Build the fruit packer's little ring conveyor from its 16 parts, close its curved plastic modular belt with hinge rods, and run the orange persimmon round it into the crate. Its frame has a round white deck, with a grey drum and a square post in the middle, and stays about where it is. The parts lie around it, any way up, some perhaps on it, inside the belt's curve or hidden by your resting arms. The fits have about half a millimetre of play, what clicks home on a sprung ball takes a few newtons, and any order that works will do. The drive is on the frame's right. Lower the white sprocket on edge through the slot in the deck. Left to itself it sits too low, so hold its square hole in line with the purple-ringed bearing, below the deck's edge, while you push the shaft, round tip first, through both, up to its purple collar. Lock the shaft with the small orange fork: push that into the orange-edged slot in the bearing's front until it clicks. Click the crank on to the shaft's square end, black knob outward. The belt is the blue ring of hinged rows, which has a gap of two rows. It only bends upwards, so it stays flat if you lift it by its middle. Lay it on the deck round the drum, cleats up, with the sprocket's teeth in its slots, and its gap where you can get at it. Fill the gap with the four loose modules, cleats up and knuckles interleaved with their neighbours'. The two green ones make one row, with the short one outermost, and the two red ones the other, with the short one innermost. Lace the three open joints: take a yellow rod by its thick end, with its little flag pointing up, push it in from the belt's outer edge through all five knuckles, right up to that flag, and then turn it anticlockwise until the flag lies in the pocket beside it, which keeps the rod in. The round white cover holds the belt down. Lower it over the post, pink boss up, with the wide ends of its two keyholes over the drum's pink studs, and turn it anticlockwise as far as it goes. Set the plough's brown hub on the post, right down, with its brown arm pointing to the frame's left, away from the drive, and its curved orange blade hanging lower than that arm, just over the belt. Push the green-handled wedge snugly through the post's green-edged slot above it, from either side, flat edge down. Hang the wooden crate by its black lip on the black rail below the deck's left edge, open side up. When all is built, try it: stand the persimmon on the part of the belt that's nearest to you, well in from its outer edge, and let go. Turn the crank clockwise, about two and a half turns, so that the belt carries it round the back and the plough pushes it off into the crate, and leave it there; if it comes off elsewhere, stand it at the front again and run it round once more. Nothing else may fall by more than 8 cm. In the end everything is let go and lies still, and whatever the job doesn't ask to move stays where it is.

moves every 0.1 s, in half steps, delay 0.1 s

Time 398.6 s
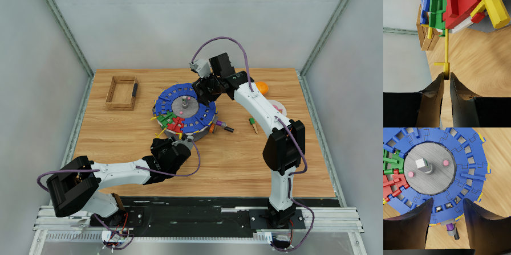C560 R508690400446571546566500576050 L461710362485538591540587471009

L509498511
L505498509
L503500505
L502498503
hold
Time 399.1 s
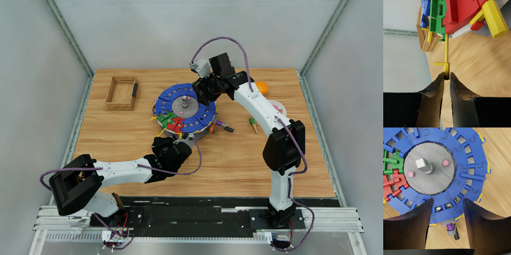C560 R508690400446571546566500576050 L462710363485538591540587471009

hold
L503498505
L506498506
L509500511
L511500515
L510500513
L510498513
